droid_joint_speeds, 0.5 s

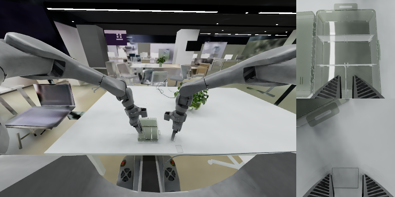R joints 22 -41 -131 -108 95 -58 -1, 172 -192 24, 0 0 -100, 87 -49 0, 52. L joints -24 36 131 -108 -64 36 -28, 196 64 52, -1 -25 -97, -100 3 0, 19. Base. Camera -240 24 601, 87 -2 -50, -2 -100 2

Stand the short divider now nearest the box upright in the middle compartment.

[-0.02, 0.01, 0.00, 0.01, 0.00, 0.01, -0.01, 0.57, -0.11, 0.03, -0.02, -0.06, -0.03, 0.05, -0.06, 0.83, 0.000, 0.000, 0.000]
